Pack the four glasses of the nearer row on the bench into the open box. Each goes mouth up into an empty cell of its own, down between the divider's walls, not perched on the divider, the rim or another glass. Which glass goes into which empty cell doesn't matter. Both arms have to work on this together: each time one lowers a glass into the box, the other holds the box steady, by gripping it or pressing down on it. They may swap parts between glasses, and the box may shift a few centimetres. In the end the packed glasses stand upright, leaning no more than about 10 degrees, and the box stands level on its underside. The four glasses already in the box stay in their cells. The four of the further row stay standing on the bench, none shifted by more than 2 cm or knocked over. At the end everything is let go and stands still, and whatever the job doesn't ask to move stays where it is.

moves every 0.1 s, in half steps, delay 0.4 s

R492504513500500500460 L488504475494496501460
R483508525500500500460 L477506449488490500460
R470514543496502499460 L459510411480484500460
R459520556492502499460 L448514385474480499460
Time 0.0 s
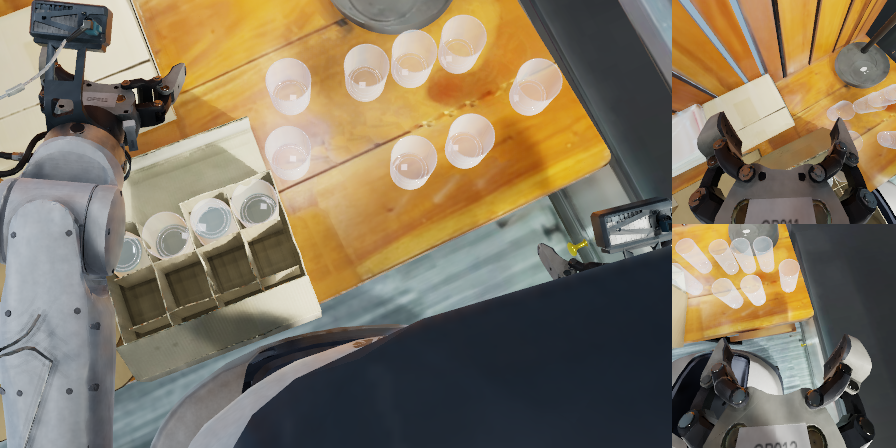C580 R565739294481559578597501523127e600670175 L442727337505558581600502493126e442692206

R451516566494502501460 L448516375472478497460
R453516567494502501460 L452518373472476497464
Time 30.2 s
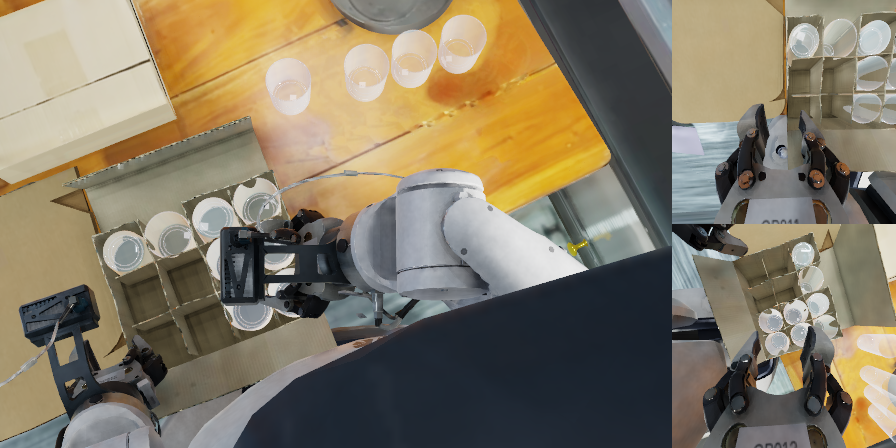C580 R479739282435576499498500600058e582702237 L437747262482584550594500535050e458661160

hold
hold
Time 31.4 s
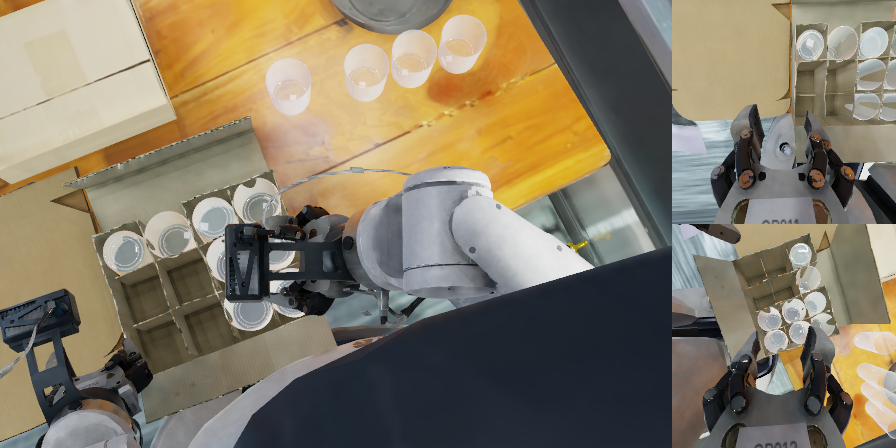C580 R479738282435576499498500600058e583702237 L435746261482585550594500535059e457660159

hold
hold
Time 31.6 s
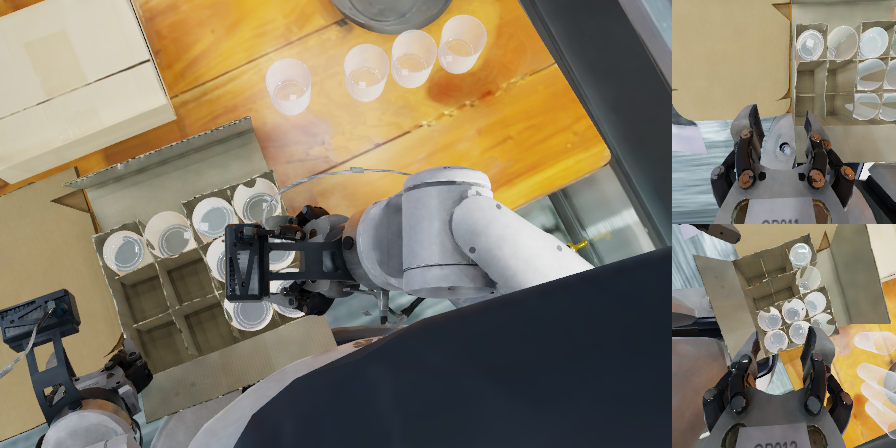C580 R479738282435576499498500600058e583702237 L435746261482585550594500535059e457660159

hold
hold
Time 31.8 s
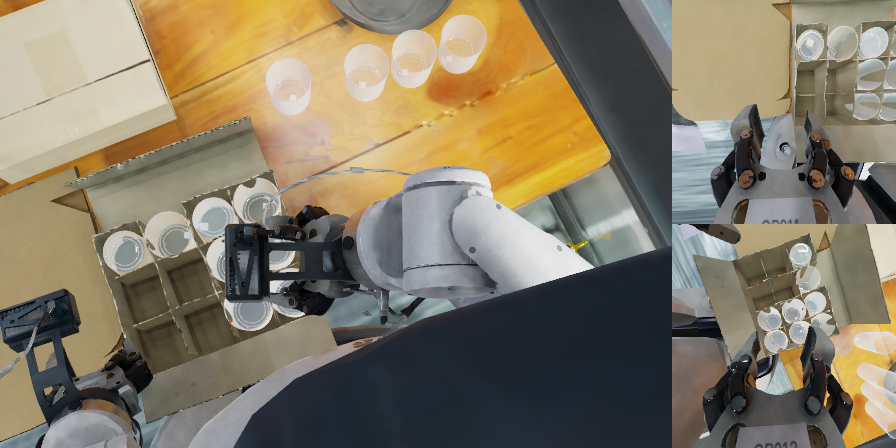C580 R479738282435576499498500600058e583702237 L435746261482585550594500535059e457660159

hold
hold
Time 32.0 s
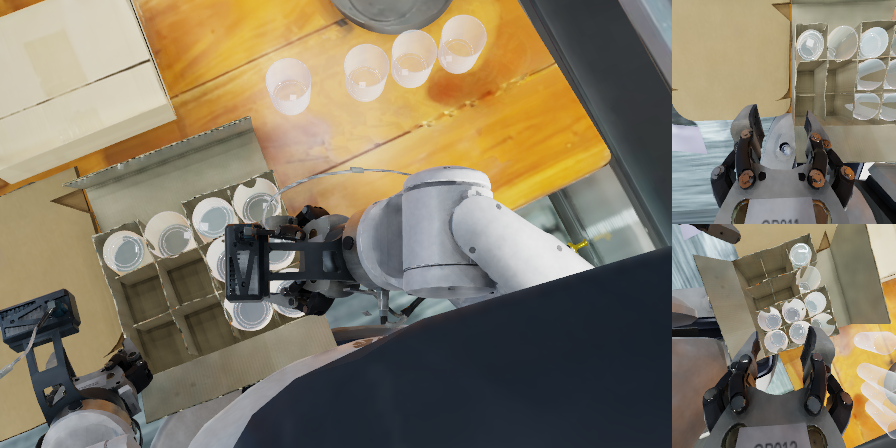C580 R479738282435576499498500600058e583702237 L435746261482585550594500535059e457660159

done
